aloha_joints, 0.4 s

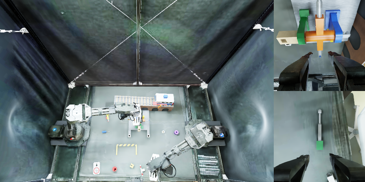R joints 30 24 1 9 73 -142, -239 -121 60, -5 -20 -98, -98 18 1, 38. L joints 12 18 -5 -4 60 -168, 82 -28 129, -1 -26 -97, 100 -1 -1, 28. Camera -228 7 1228, 44 0 -90, 0 -100 0
[0.201, 0.318, -0.079, -0.071, 1.049, -2.925, 0.45, 0.527, 0.416, 0.016, 0.151, 1.271, -2.470, 0.60]

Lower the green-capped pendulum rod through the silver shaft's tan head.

[0.201, 0.318, -0.079, -0.071, 1.049, -2.925, 0.46, 0.538, 0.443, 0.064, 0.156, 1.197, -2.474, 0.60]
